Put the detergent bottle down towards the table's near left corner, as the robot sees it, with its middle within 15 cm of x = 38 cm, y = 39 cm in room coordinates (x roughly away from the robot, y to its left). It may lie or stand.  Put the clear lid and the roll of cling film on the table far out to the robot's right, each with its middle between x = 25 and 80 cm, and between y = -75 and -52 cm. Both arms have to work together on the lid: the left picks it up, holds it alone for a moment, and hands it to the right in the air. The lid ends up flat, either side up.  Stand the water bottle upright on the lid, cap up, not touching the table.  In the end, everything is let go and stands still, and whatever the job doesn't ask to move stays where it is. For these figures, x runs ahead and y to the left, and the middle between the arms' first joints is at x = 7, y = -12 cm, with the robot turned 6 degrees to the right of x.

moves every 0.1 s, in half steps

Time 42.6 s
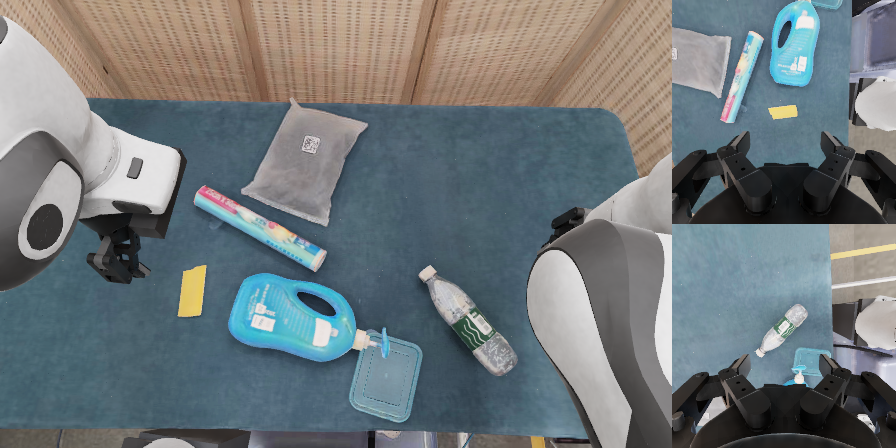C568 R566633281499600500484500401085e550548164 L441634298500600497489497401085e426547183

L508506500500502500460
L518512501498504499460
L545528503496510501460
L569544505493514502469
L604570509489520503484
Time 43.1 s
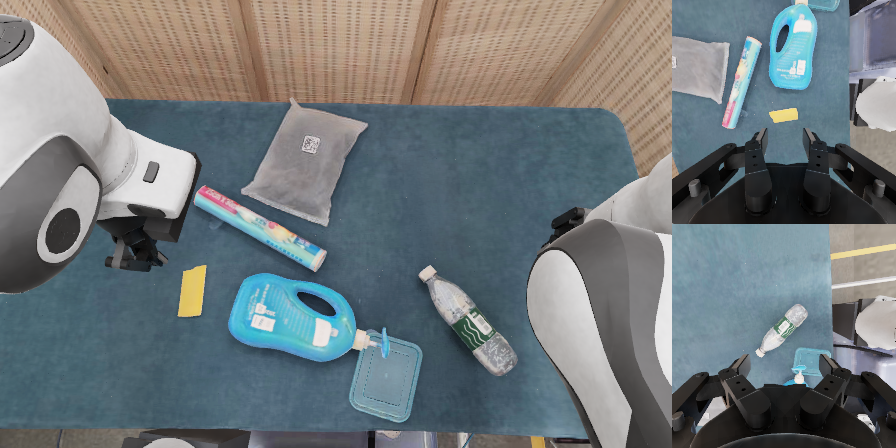C568 R566633281499600500484500401085e550548164 L446636298499600497484497401041e426547185

L630592512484524504495
L644610514480524505500
L651618517477526506500
L653620519477524506500
L654618523477524506500
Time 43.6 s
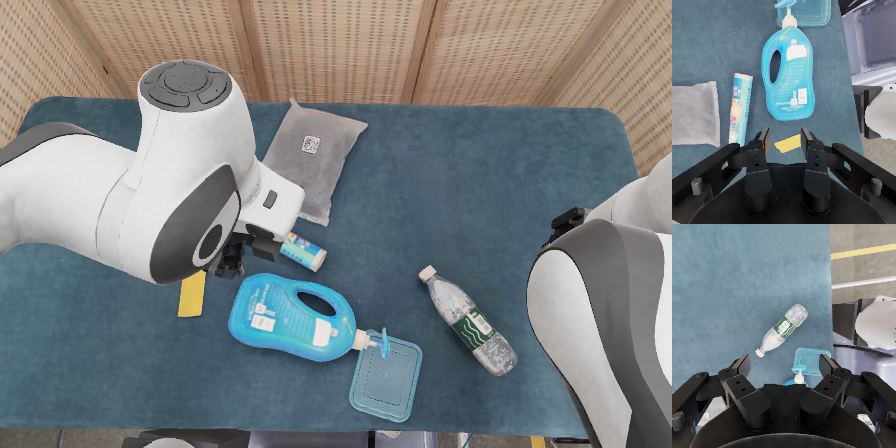C568 R566633281499600500484500401085e550548164 L471653298494599490466488407038e431541204

L653620525479524507500
L653622525479524507500
L638624521482522505500
L620626518484518506500
L580618513488512505500
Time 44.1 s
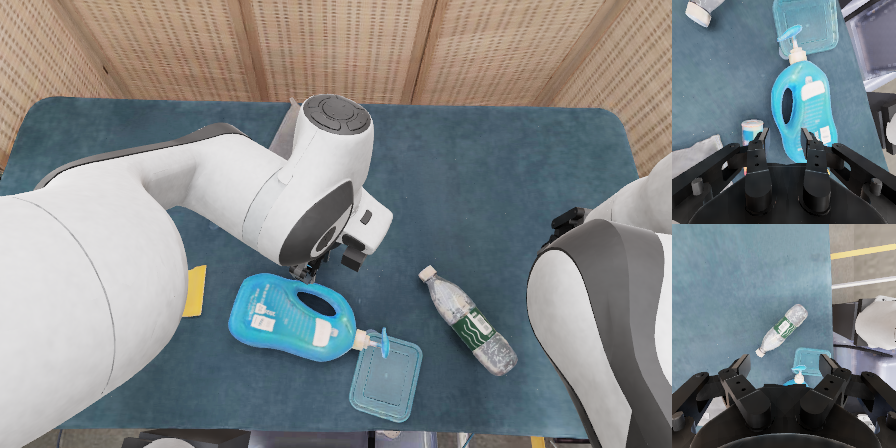C568 R566633281499600500484500401085e550548164 L495672299490598481453478415038e443542231

L548610508492508506500
L519584506496504505500
L505560504
L503534505
L503518505
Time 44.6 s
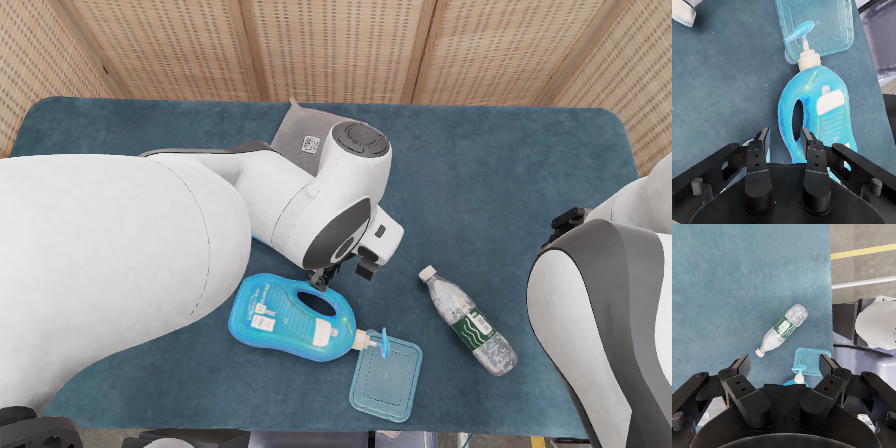C568 R566633281499600500484500401085e550548164 L499685299488597478450475417038e448546244

L502510507
L503508505
L503508505
L501510504
L501510504
L501510504
L501510504
L501510504
L503510503
L504510501
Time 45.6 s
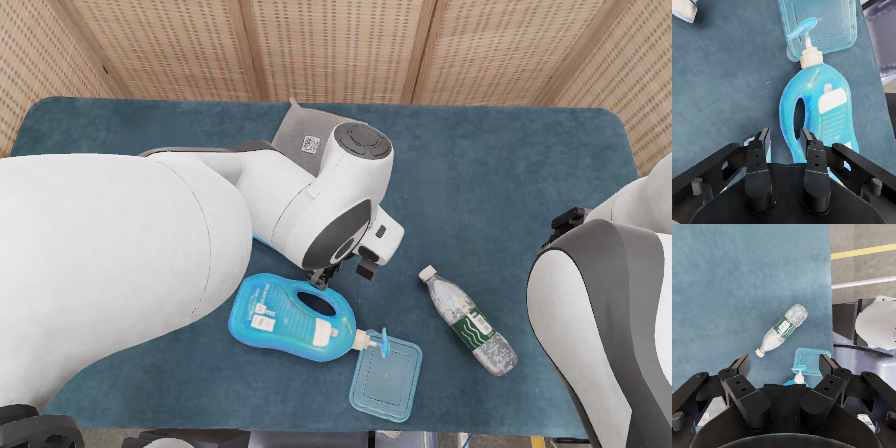C568 R566633281499600500484500401085e550548164 L499685300487597479451475416038e449546244

L504508501
L504506501
hold
hold
hold
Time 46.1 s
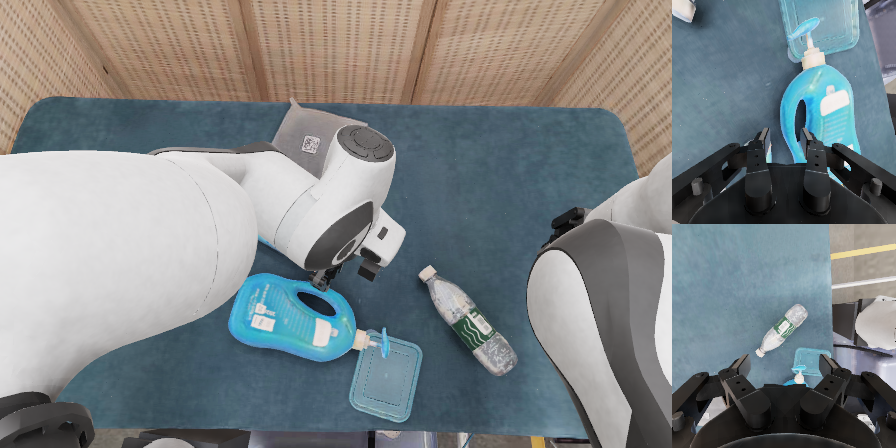C568 R566633281499600500484500401085e550548164 L499686300487597479451475417038e449547245

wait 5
L494508498
L492520498
L490542493
L486562490
L483568487
L482566484
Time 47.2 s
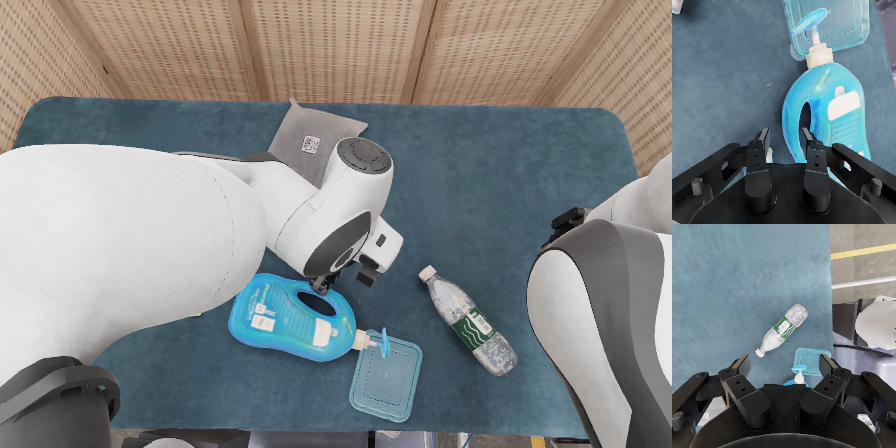C568 R566633281499600500484500401085e550548164 L499692299487597479450475417038e451549248

L481554486
L482546491
L482544489
L484546491
L485540494
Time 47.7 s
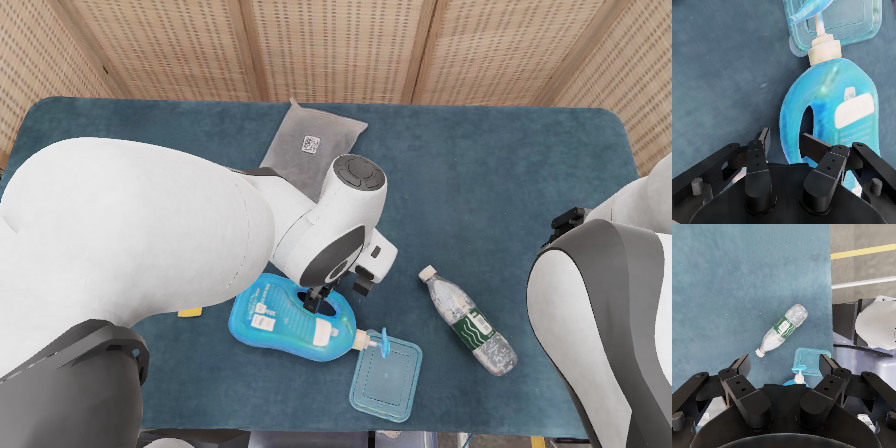C568 R566633281499600500484500401085e550548164 L498700297486597478450474417038e452551253

L487530496
L489520501
L491512504
L491508504
L491508504
L491508504
L491508504
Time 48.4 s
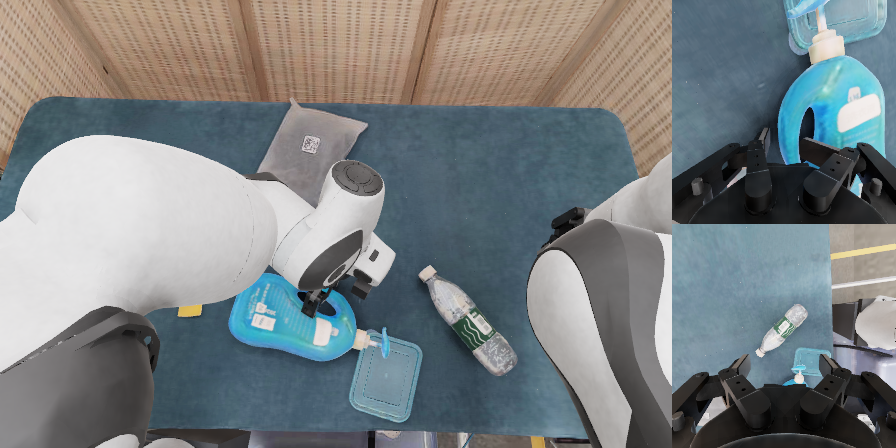C568 R566633281499600500484500401085e550548164 L498702296486597478451474417038e453552254

L491508504502498499462
L491508504502498499462
L491508502502498499463
L493508502502500499478
L488504497499500502482
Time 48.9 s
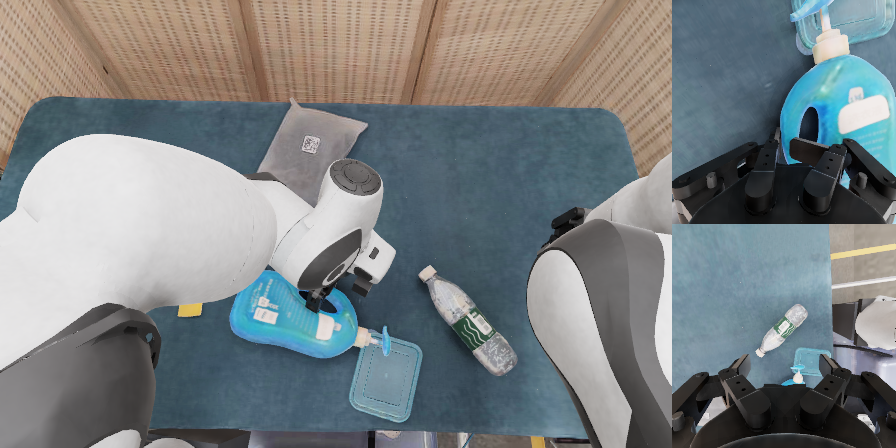C568 R566633281499600500484500401085e550548164 L499702298488597480451477416005e453553255

L484502489497500503491
L480502484
L480502484
L480502484
L480502484
L480502484
L480502484
L480502484
L480502484
L480502484
L480502484
L480502484
L480502484
L480502484
L480502484
L480502484
L480502484497500503540
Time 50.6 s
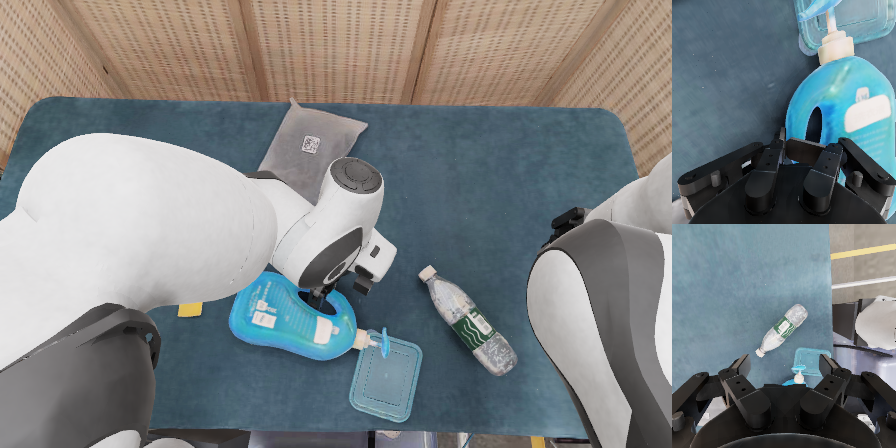C568 R566633281499600500484500401085e550548164 L499702299489597480451477416000e453553255

L480502484497500503540
L480496484497500503539
L478490481496500505527
L478478481494500505515
L478466483496500505500
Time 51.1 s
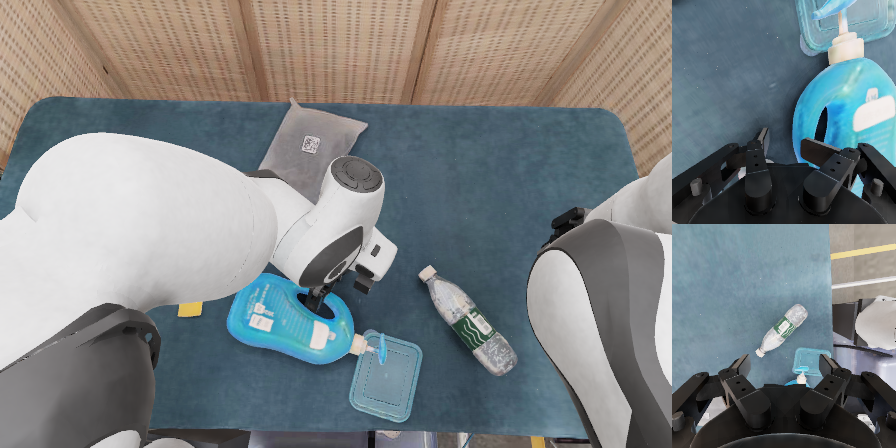C568 R566633281499600500484500401085e550548164 L499702299489597480451477416040e453552254

L477452485
L475442485
L477440487
L477444487
L480456484
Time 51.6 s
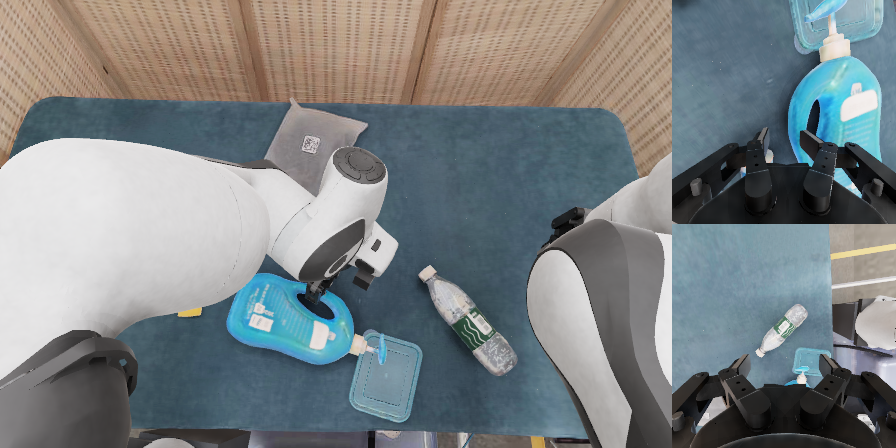C568 R566633281499600500484500401085e550548164 L498696300486597481451476416040e451550251

L481470480
L481480478
L482486476
L485484479
L485484479
L485484479
L485484479
L485484479
L485484479
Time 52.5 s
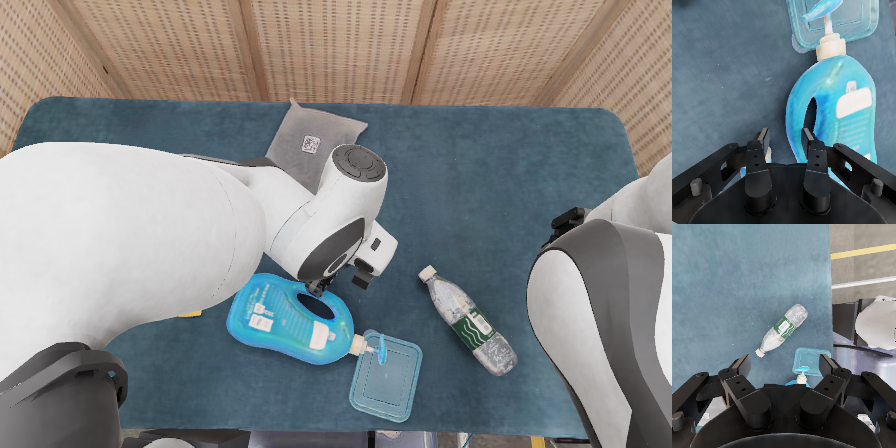C568 R566633281499600500484500401085e550548164 L497695299486597480451476416040e451549249

L487484482
L491484487
L495484494
L500490500
L502496501
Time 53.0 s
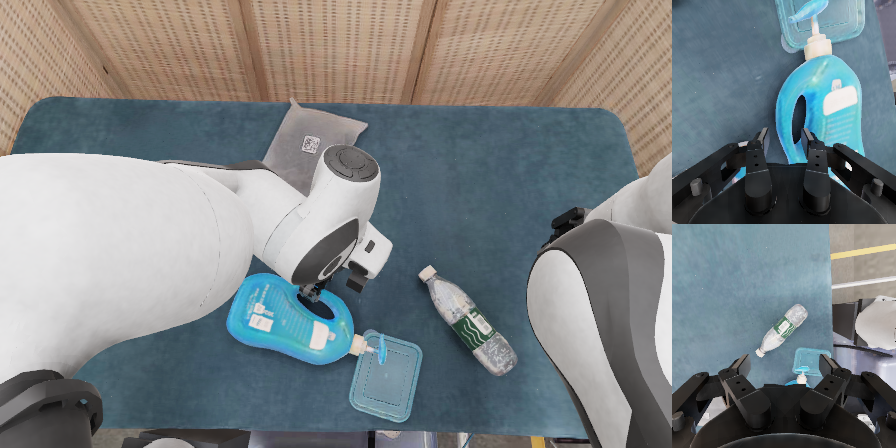C568 R566633281499600500484500401085e550548164 L495693297486597479451475416040e449548247

L504502501
L506504502
L505504504
L505504504
L505504504
L505504504
L505504504
L505504504
L505504504
L505504504
L505504504
L505504504
L505504504
L505504504
L505504504
L505504504
L505504504
L505504504
L503506503
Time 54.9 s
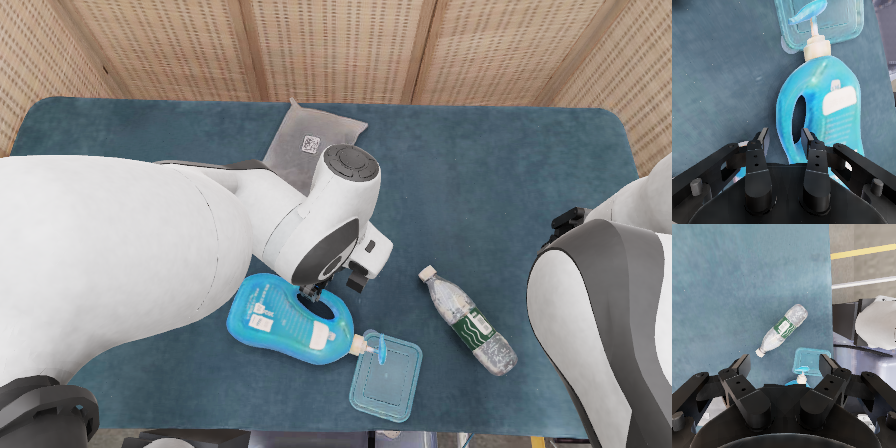C568 R566633281499600500484500401085e550548164 L495692297487597479451475416040e449548246

L502506501
L502506501
L502506501
L504508501498502499500
L506510500
L513514499498508499500
L516518501498510499500
L513522499500508500500
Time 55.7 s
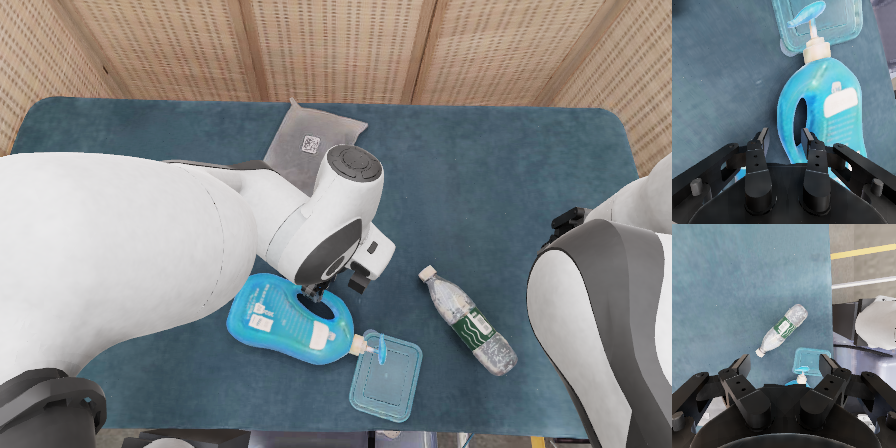C568 R566633281499600500484500401085e550548164 L497693297487597479449475418040e450548247

L508526500
L502530499
L500530500
L498530499
L496530499
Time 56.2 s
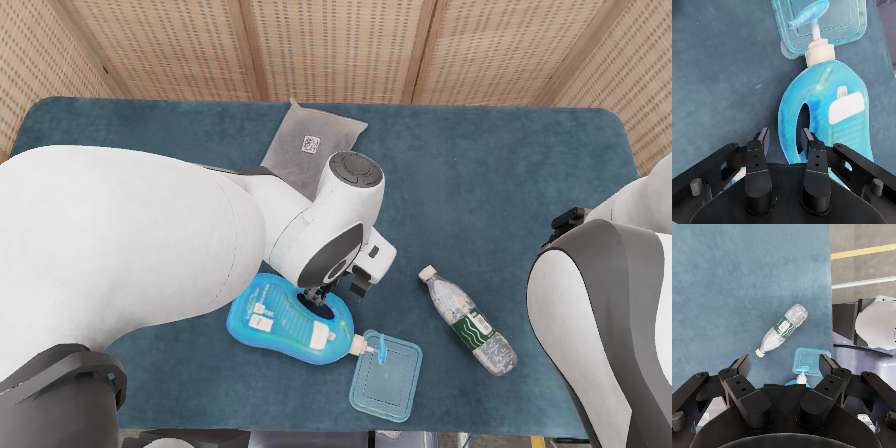C568 R566633281499600500484500401085e550548164 L497696296487597478448474419040e451550250

L494532500
L494536500503504503500
L492538500505504504500
L492538500505504504500
L491534502505502504500
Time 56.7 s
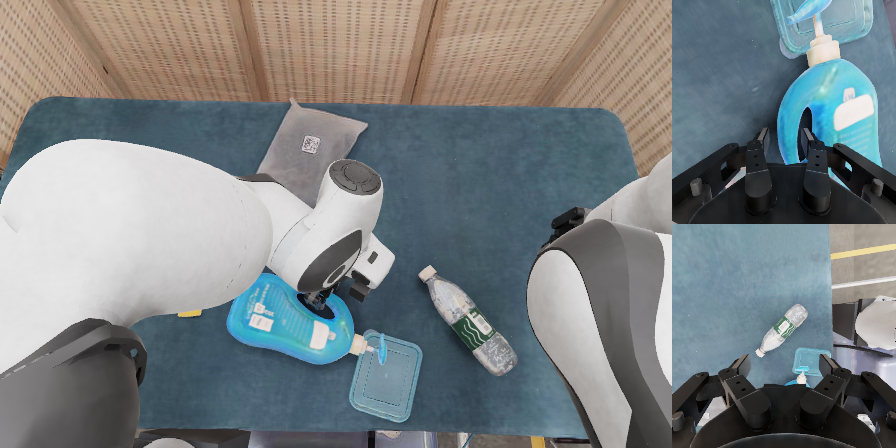C568 R566633281499600500484500401085e550548164 L498701295487596477447474419040e452551253

L491528504505502504500
L490520505505502504500
L490514507507502504500
L491510508507502504500
L491508508507502504500
L491508508507502504500
L491508508507502504500
L491508508507502504500
L491508508508502502500
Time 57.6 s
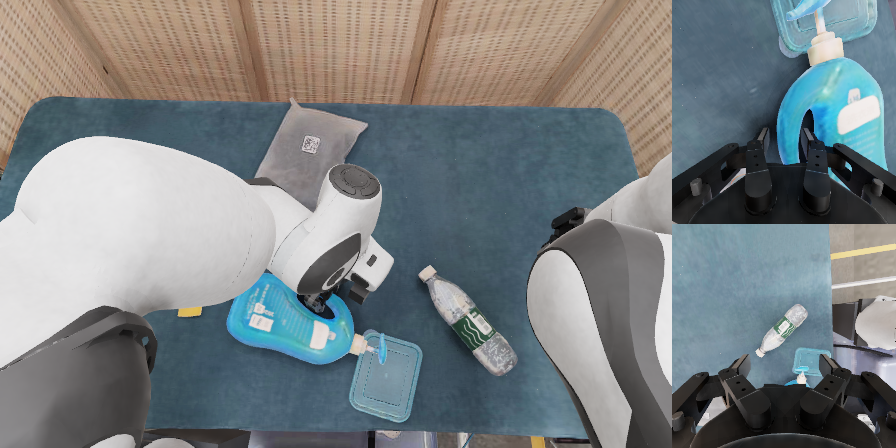C568 R566633281499600500484500401085e550548164 L497703294487596477447473420040e453552254

L491508508508500502500
L492508506505500504500
L492508506505500504500
L493506504505500504500
L493506504505498504500
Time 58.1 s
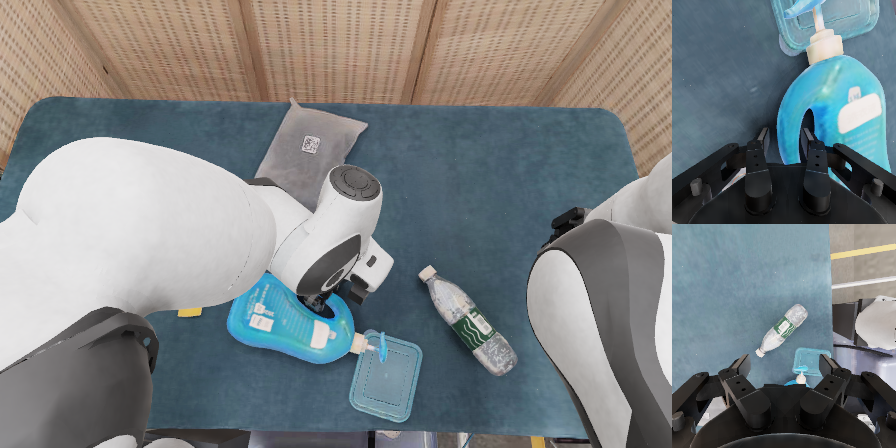C568 R566633281499600500484500401085e550548164 L497703295487597477446474420040e453552254

L493506504505498504500
L493506504
L493506504
L493506504
L493506504
L494506505
L495504503
L498504501
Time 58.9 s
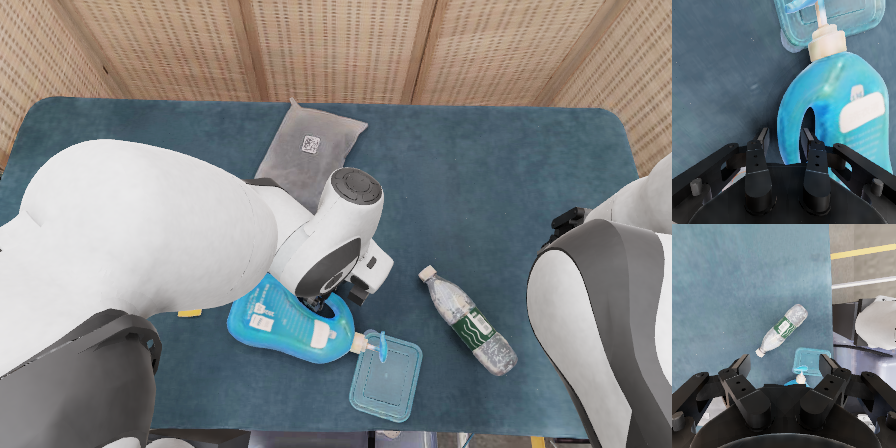C568 R566633281499600500484500401085e550548164 L497704295486597479447475419040e453552254

L498504501
L498504501
L498504501500500500460
L498504501500500500460
L498504501500500500461
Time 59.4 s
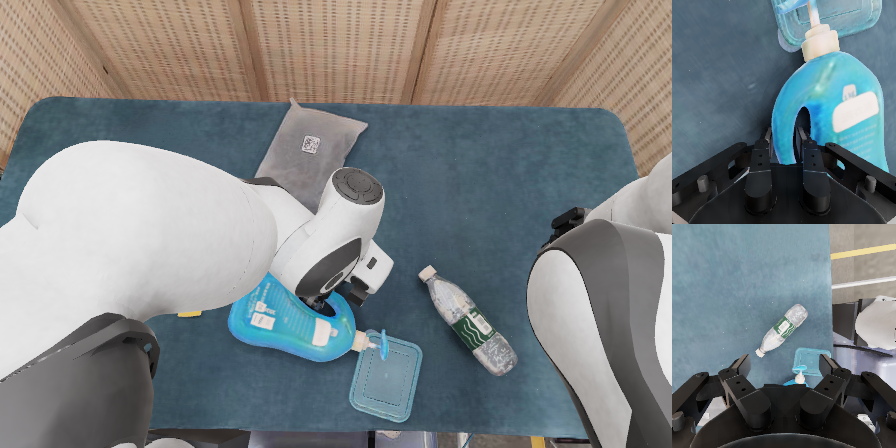C568 R566633281499600500484500401085e550548164 L496703295485597479447474419027e453552253

L501502502501500496473
L499502502501500498473
L499502502501500498473
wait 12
L499492502
L499482502
L499454504
L499426504
L482400503
L464378502501502498490
L423380499499508498490
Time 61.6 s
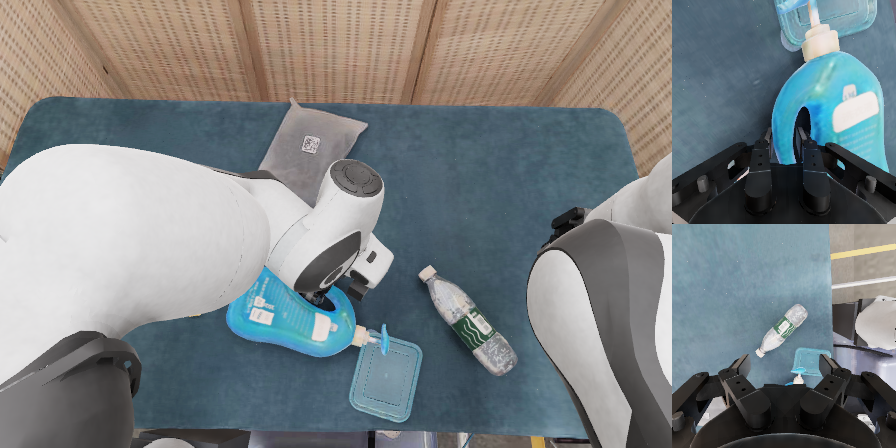C568 R566633281499600500484500401085e550548164 L495698297485597480447475419027e451550250

L387394494498512499490
L356418488498512499490
L339438483496512499490
R490504505500500500485 L335450481496514499490
R480508511500502500485 L338456484498516499490
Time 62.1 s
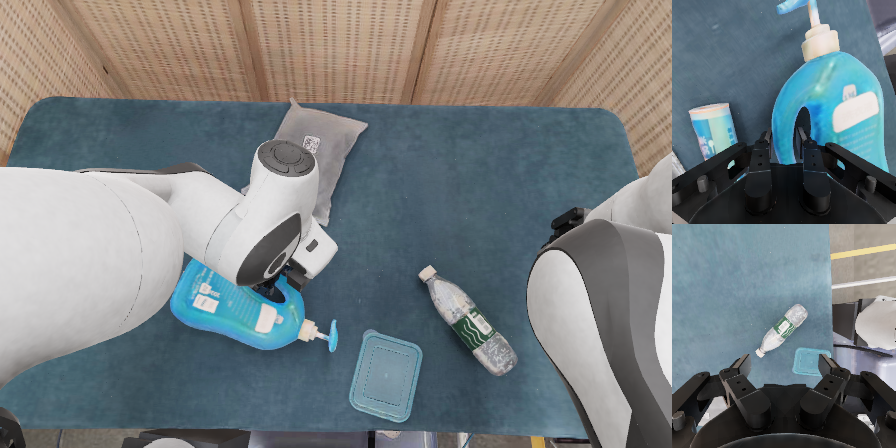C568 R566633281499600500484500401077e550547165 L471691298484597480442474423027e442544240

R450522527500506500487 L343456490500518500490
R421534542500508500500 L346458493502518501490
R384554564499512502500 L348458494502518499490
R359572578498514501500 L348460494502518499490
R343584588495516503500 L348462494502518499490
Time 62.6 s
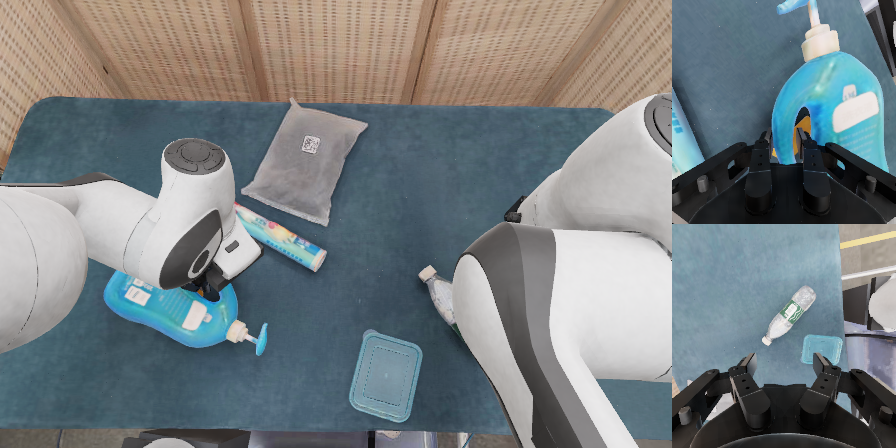C568 R554636288501600503480503402070e550546168 L446691299483597480436474428027e436542236

R338588593493516502500 L347462495502518499490
R337586597493518504500 L349464496502518499490
R336582600493518504500 L351466497502518501490
R332580599494518507500 L352468499502518501490
R330580599494518507500 L354470500502516501490
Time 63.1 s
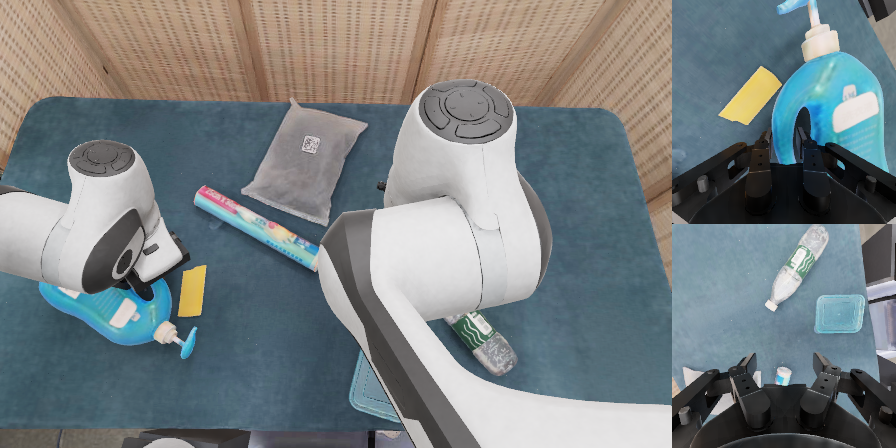C568 R522650303502600503469504405070e548541194 L415691300481597482429474435027e429542235

R331582597494518507500 L356474500502516501490
R333584595493518502500 L360478503502516501490
R331584595495518503500 L376484506502516501490
R329586594496516501500 L391492510500514500490
R328588592495516503500 L423516513499510502490
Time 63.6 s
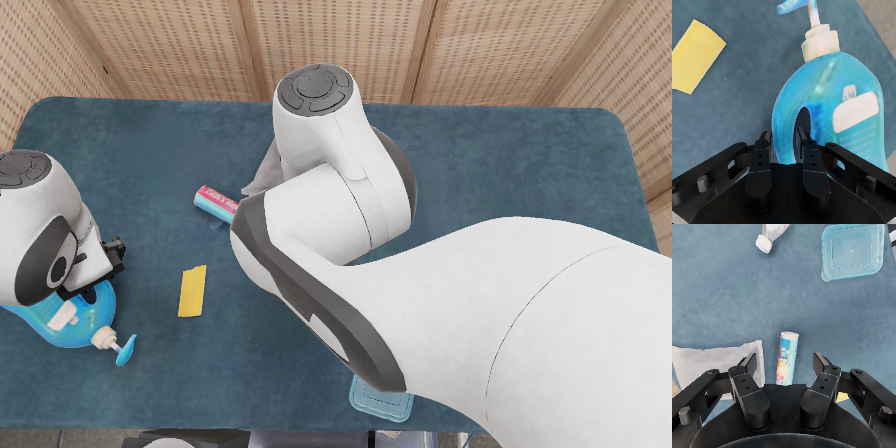C568 R493662317501600502459503409070e545545223 L393691298481597486424476439027e424542235

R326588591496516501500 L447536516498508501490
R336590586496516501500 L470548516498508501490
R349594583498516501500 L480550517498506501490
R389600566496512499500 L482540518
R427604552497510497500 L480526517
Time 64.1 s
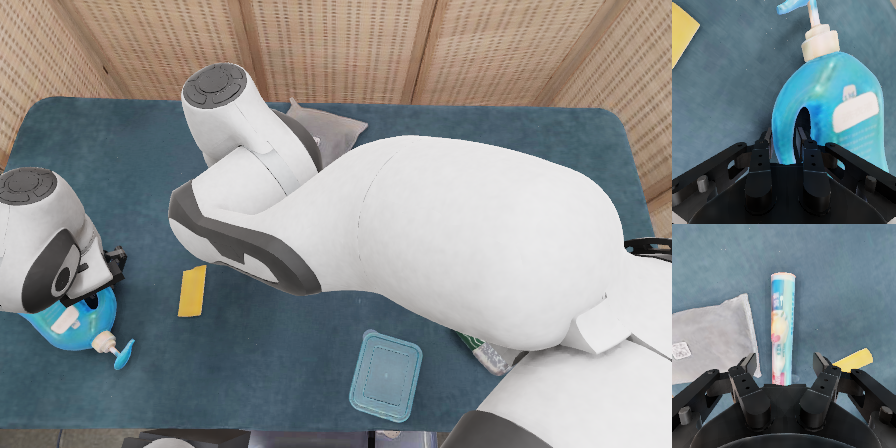C568 R466677328499600501452501412070e536558246 L390702298481597485422476442027e421546246

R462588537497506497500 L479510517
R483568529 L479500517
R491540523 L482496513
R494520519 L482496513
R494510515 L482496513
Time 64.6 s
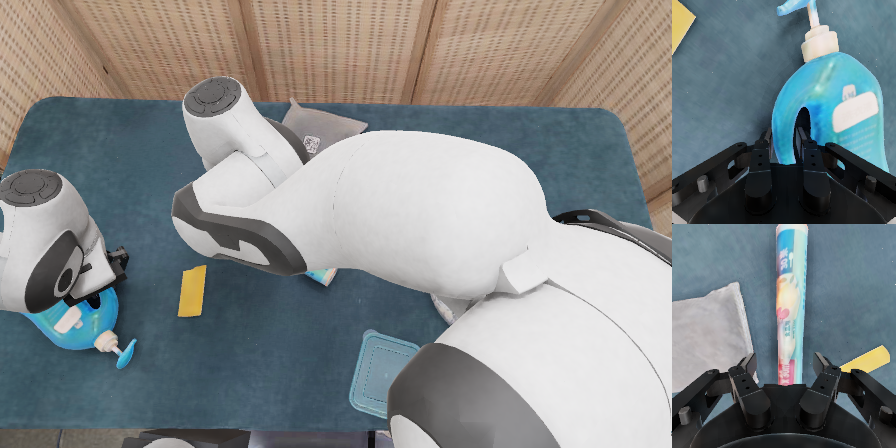C568 R464686330500600499451499413070e533565253 L390703299481597486422476442027e421547249

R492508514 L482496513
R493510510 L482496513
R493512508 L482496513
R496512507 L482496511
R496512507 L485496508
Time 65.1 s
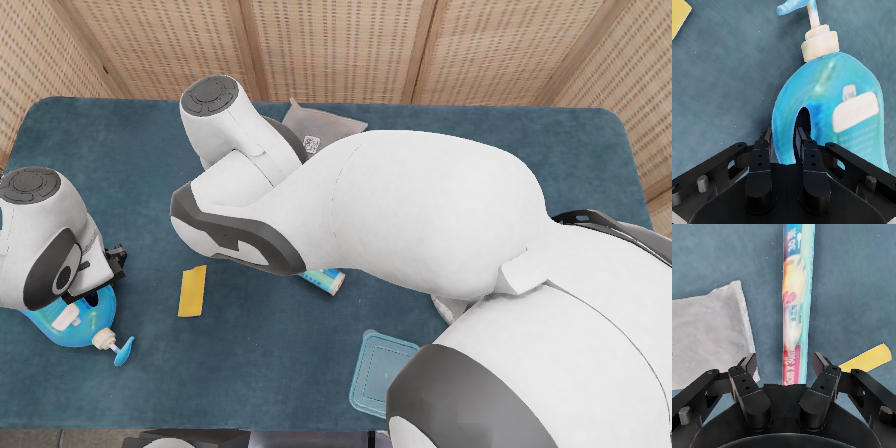C568 R463686331500600499451499413070e533565253 L389703300480597486422476442027e421548250

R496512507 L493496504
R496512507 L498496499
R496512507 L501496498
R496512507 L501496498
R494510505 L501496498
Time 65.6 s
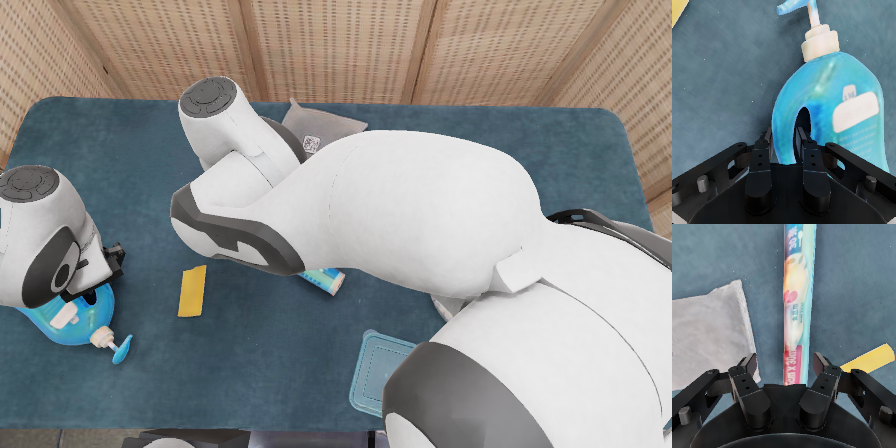C568 R463686331501600500450500413070e533565254 L388703301480597486423476442027e420548250

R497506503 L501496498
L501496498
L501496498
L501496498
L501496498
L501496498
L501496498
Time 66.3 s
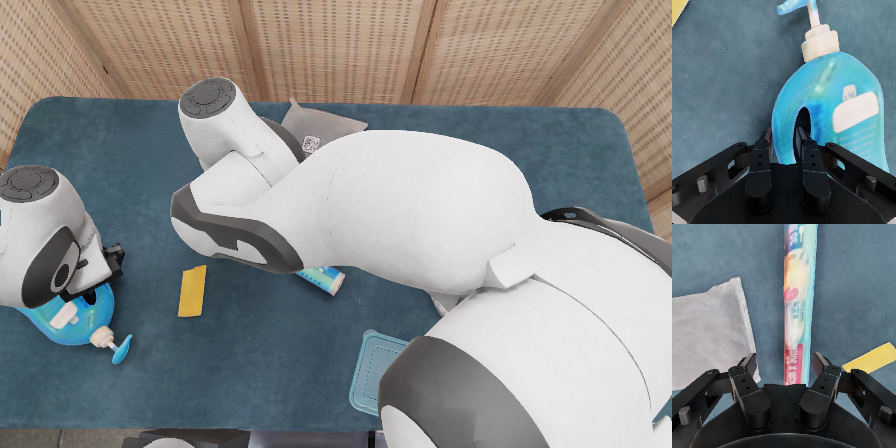C568 R463687332500600500450500413070e532566254 L387703301480597486423476442027e420548250

R507498490 L501496498498500499514
R514498481 L501496498498500499510
R531498459 L501496498498500499510
R547498437 L502496499
R561504426501502498500 L506490495
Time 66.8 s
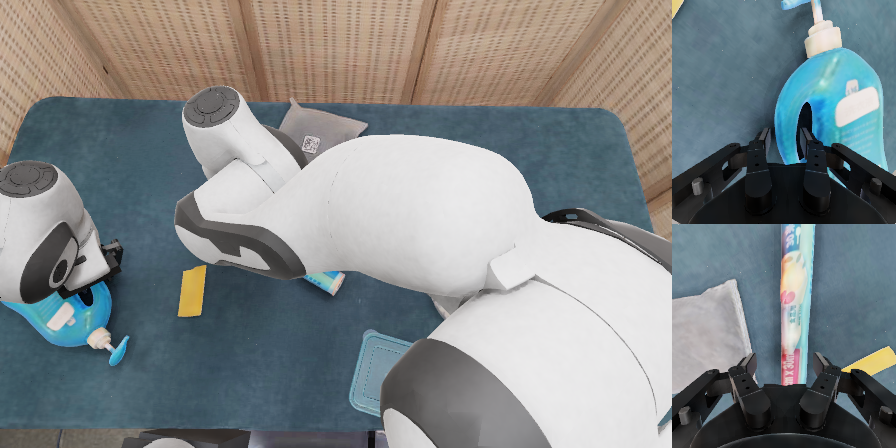C568 R464690329500600500450500413070e533566254 L386702302479597485423475442037e420548250

R567506419 L512486493
R558522436 L519462493
R500500500500500500500 L500500500500500500500
R500500500 L500500500
R493492508 L501508496
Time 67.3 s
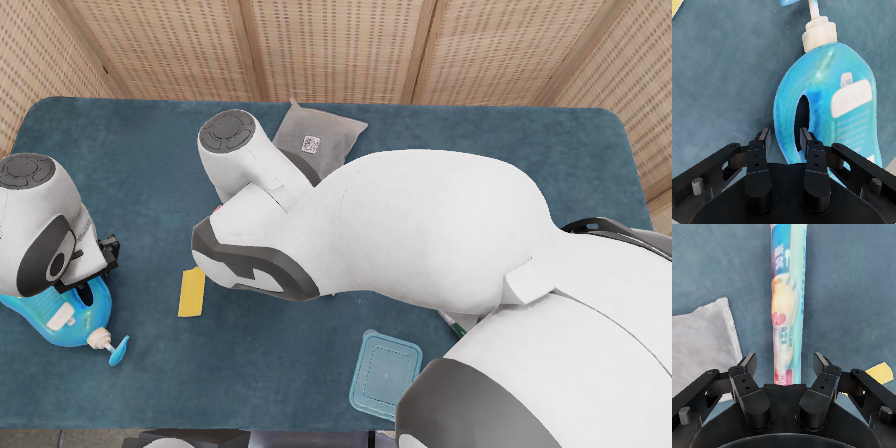C568 R468692324500600501450501413070e534563251 L385700303478596485423474441037e421547249

L505512491
R504504493 L507512492
R504504493 L509512492
R504504493 L509512492
R510508488 L511506491
R515512484 L515498490
R527522472497500497500 L520484487
R535532464 L525470484
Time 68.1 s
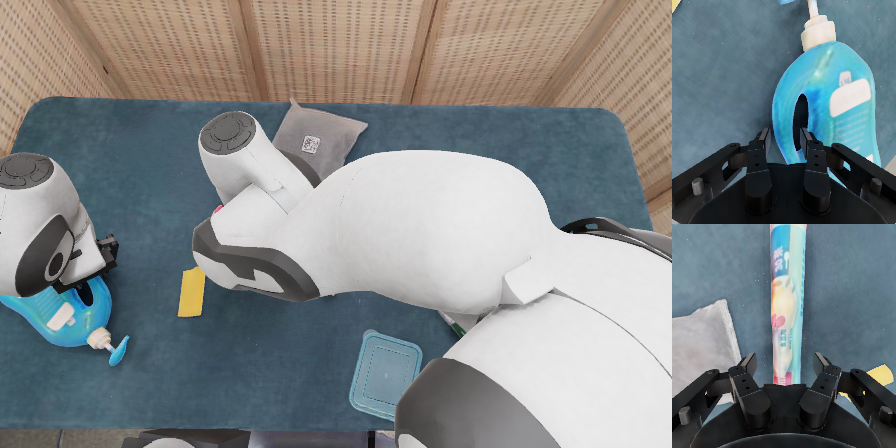C568 R469693323501600500450500413070e534563251 L385700303478596485424473441037e421547248

R532542470 L531450486
R523548478 L534430491
R515546485 L537414496
R507542492 L542406500
R501538496 L542420498
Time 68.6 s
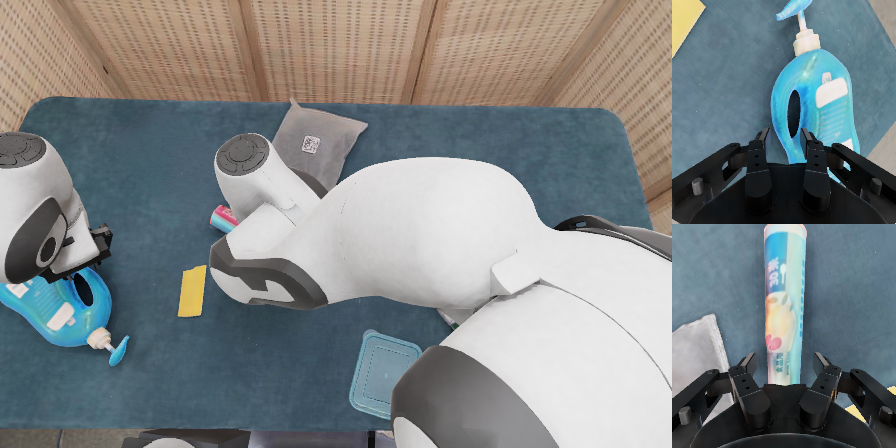C568 R473701319502600499450500413070e534564253 L386689305476596484424471442037e423544240

R499536498 L541438495502500494500
R498528499 L536464490500500494500
R498520499 L533486487498500491500
R499512502 L532498484498500491500
R499506504 L531502486498502491500
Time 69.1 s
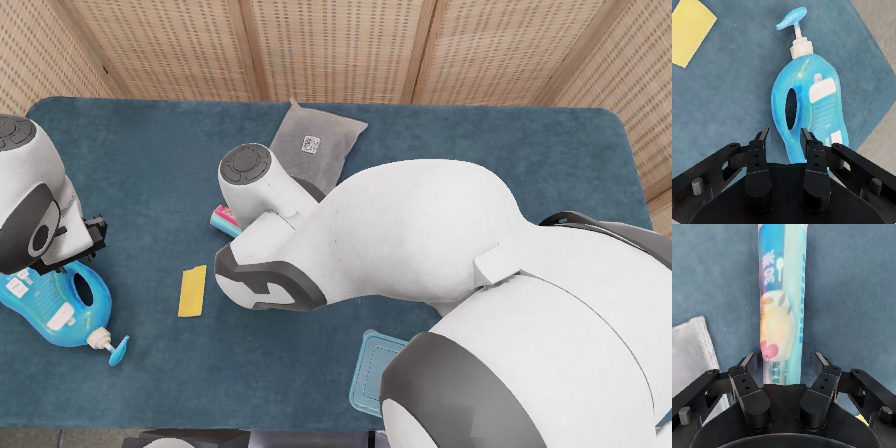C568 R473705318502600499450500413070e533566254 L387682305475596485424471441037e424542233

R499502504 L531502486500502492500
R499502504 L531502486500500492500
R499502504 L531502486500500492500
R499502504 L531502486500500492500
R499502504502502501460 L531502486500500492500
R499502502502502501460 L531502486500500492500
R498502501502502501460 L531502486500500492500
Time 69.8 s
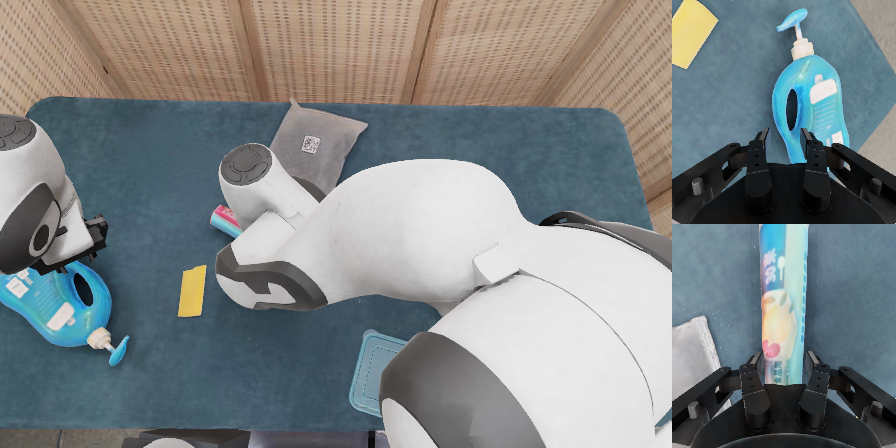C568 R473705319501600499450500414049e533566254 L388683305476596485424472441037e424542233

R498502499500502500460 L527502487500500494500
R498502499500500500460 L518500489
R500502500500500500460 L509496492
R500502500500500500460 L504496495
L501496496
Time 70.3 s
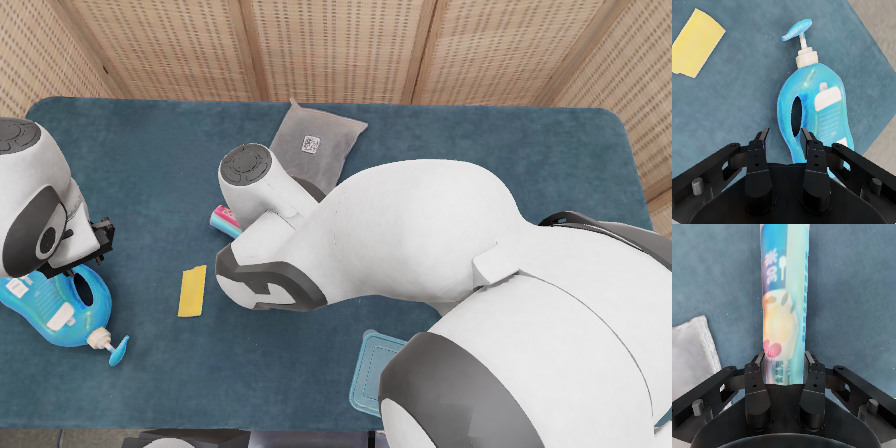C568 R473705319501600499450500414044e533566254 L391683304478596484423473442037e425542232

L501496496
L501496496
L501496496
L501496496
L501496496
L501496496
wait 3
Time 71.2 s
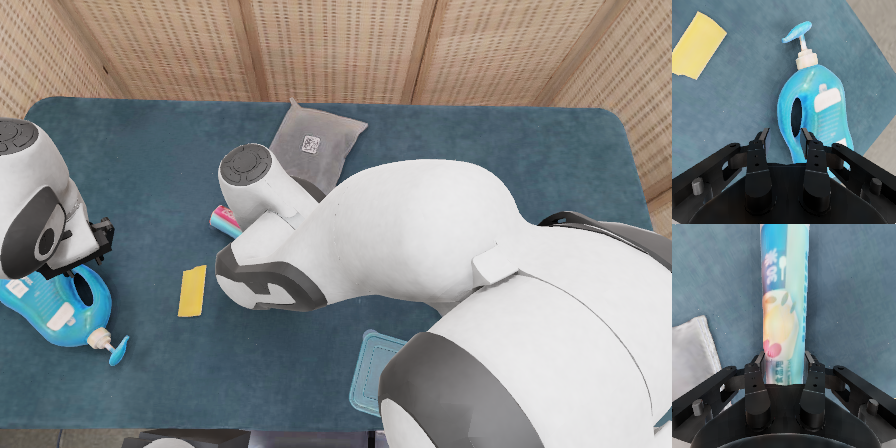C568 R473705319501600500450500414044e533566254 L391683304478596485423474442037e425541231

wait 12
R500492500
R498482499
R498454499
R498426499
R504394499
R512368495498498499490
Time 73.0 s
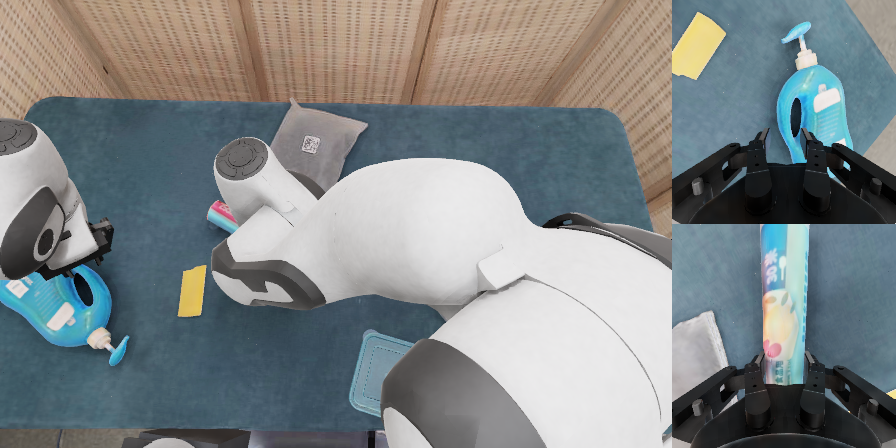C568 R472702320502600501450501414044e533565253 L391683304478596485423474442037e425541231

R539362488498492501490
R565370485498484501490
R612402478496472501490 L507502504502500501513
R648434470496464501490 L515502506504500501513
R676458466493458502490 L537502511509496505512
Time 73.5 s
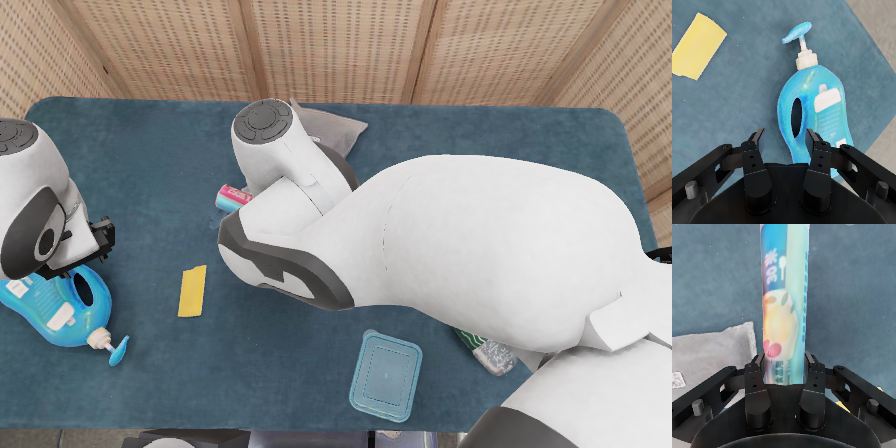C568 R481685323502600502458503409044e539556244 L391683304478596485423474442049e425541231

R688468463495456503490 L558504517513494506500
R688470463497454503490 L591504522522490510500
R684468461499454504490 L613502526528488512500
R679468456499452504490 L633500528533486516500
R678468452499452504490 L642496528537486517500
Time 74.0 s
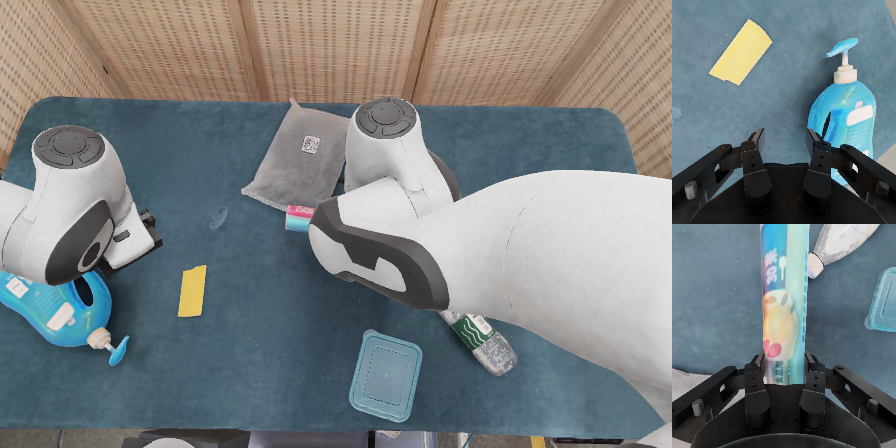C568 R519684322502600499488499401044e551549236 L409685309474596494429477433050e428541232

R678468445499452502490 L646492530539484517500
R677470441501454502490 L645492531539484517500
R673472433501454502490 L645492531539484515500
R669474426501456502490 L645494531537486515500
R664478416501456502490 L643496531536486512500
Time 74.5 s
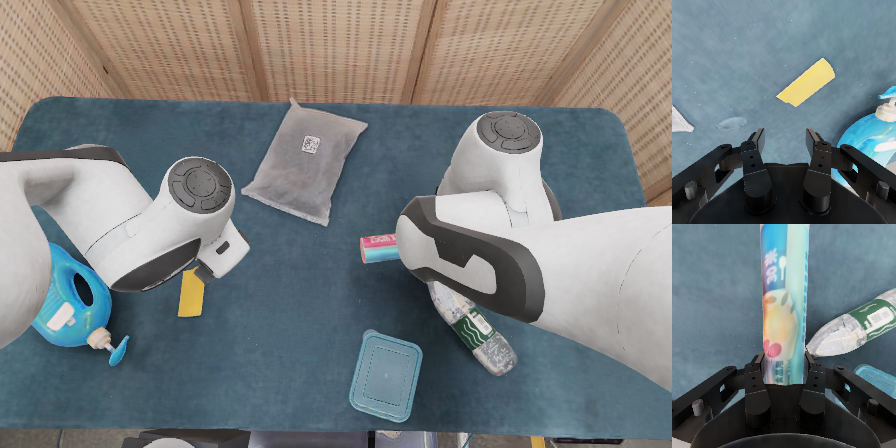C568 R552683315502600499517498401044e557545227 L437684313464592512439486422050e434541232

R661478411501456504490 L643500531535486510500
R654480405503456505490 L646506528532488505500
R652482400503458505490 L650512522529490500500
R649482395503460503490 L651518510526492495500
R644484392503460503490 L651520502526494491500
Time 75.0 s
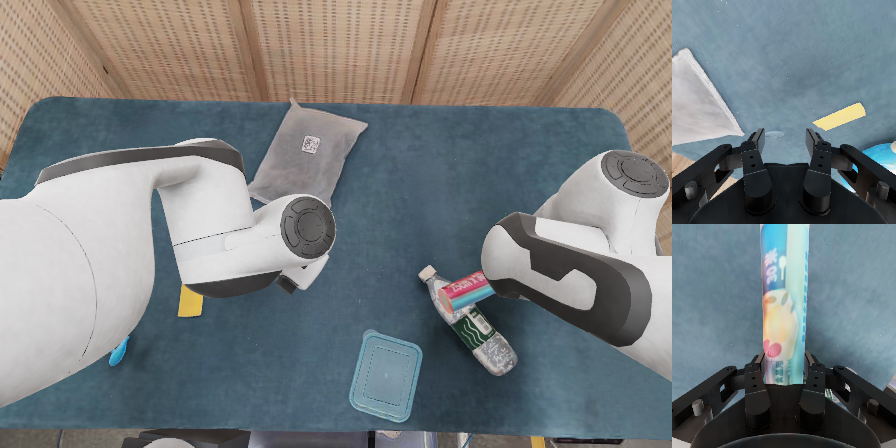C568 R584684301501600498542498409044e561543220 L465683314462588527445501417050e440542234

R641484393503460503490 L651520489523496486500
R639484394503458503490 L650518479520498481500
R636484398503460503490 L647516467519502476500
R633486401503460503490 L647516459517504471500
R615490410503464503490 L645516446514508465500
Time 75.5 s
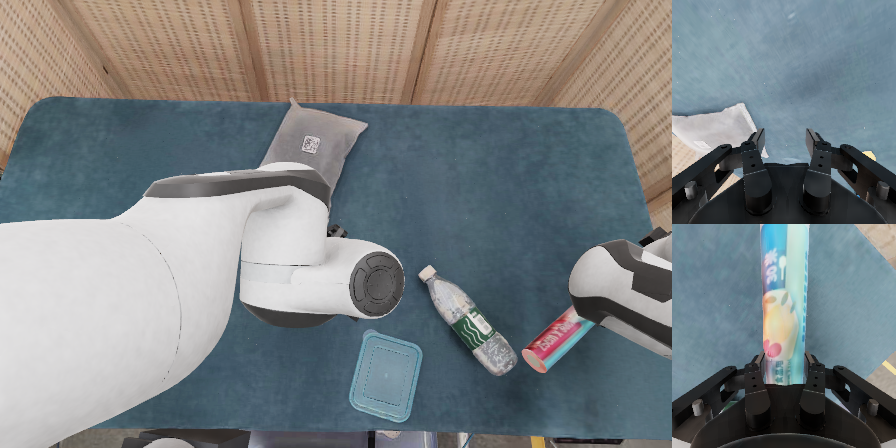C568 R610684285501600498560498420044e566542215 L488684308471589536446516417050e445543235

R600496421503466503490 L643516437512510460500
R569518443503474503490 L638516425510514457500
R547542461501480502490 L633518415507514454500
R521568479501486502490 L629518408505516454500
R503588488501490502490 L626518403503516453500
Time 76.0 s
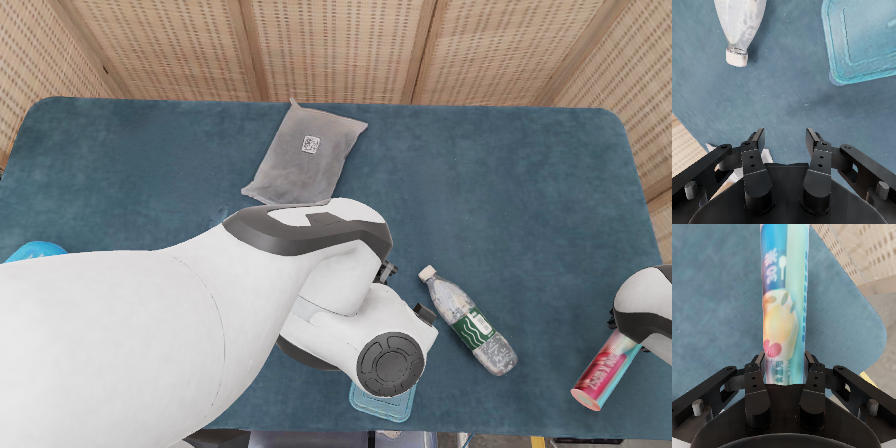C568 R626688274502600499572498430044e571544216 L516685293501589546447539425050e449544235

R496588493501494504490 L621518406502516457500
R493580494501496504490 L619516412500514458500
R493560496 L613516426498512462500
R496542501 L604518436497512466500
R497526503 L580530454496510476500
